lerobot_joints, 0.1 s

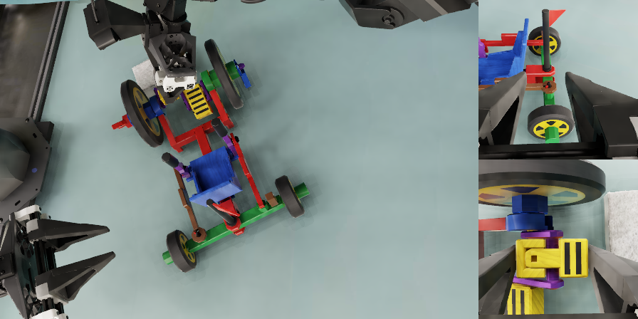R joints -20 45 -33 30 62 -57, 129 136 81, -29 43 -86, 89 44 -9, 50. L joints -60 5 44 -95 -77 40, -155 141 168, 44 -86 -25, -89 -45 1, 29. Camera -244 -205 707, 34 29 -89, 10 -96 -27
{"right_j1.pos": -20.1, "right_j2.pos": 45.2, "right_j3.pos": -33.3, "right_j4.pos": 29.6, "right_j5.pos": 62.0, "right_j6.pos": -56.5, "right_grip.pos": 75, "left_j1.pos": -59.8, "left_j2.pos": 4.6, "left_j3.pos": 44.2, "left_j4.pos": -94.9, "left_j5.pos": -77.4, "left_j6.pos": 40.2, "left_grip.pos": 43}

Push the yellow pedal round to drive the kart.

{"right_j1.pos": -20.7, "right_j2.pos": 45.2, "right_j3.pos": -33.2, "right_j4.pos": 29.5, "right_j5.pos": 62.2, "right_j6.pos": -56.5, "right_grip.pos": 58, "left_j1.pos": -59.8, "left_j2.pos": 4.6, "left_j3.pos": 44.2, "left_j4.pos": -94.9, "left_j5.pos": -77.4, "left_j6.pos": 40.2, "left_grip.pos": 45}
